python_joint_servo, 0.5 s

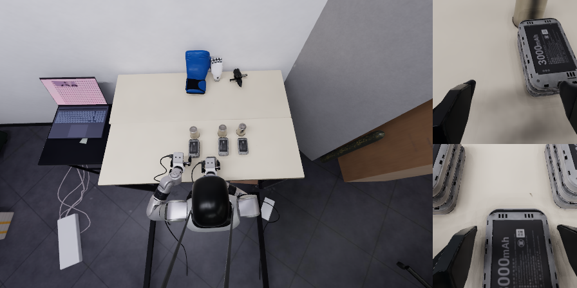R joints -19 -3 52 -18 46 34 -77, 260 6 29, 81 -2 -58, -2 -100 1, 73. L joints -6 44 -4 -40 -72 53 42, 286 160 76, 81 -11 -58, -14 -99 0, 73. Camera 0 -15 1006, 35 -2 -94, -6 -100 0
right.servo_j([-0.332, -0.048, 0.910, -0.309, 0.800, 0.596, -1.351])
right.gripper.move(0.073)
left.servo_j([-0.107, 0.765, -0.077, -0.702, -1.264, 0.919, 0.729])
left.gripper.move(0.073)

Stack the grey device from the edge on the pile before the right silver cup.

right.servo_j([-0.306, -0.057, 0.924, -0.231, 0.743, 0.518, -1.268])
